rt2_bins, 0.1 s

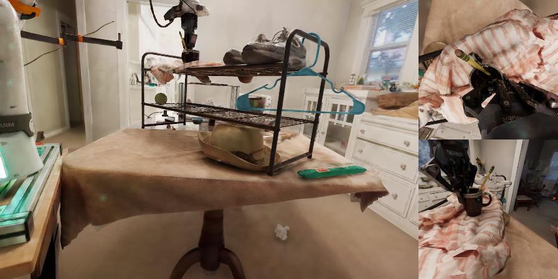R 594 335 384, 1 -4 -100, 0 100 -4, 10. Camera 201 -662 247, 46 86 -23, 89 -45 6

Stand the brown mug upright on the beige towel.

0 128 128 131 128 128 128 255
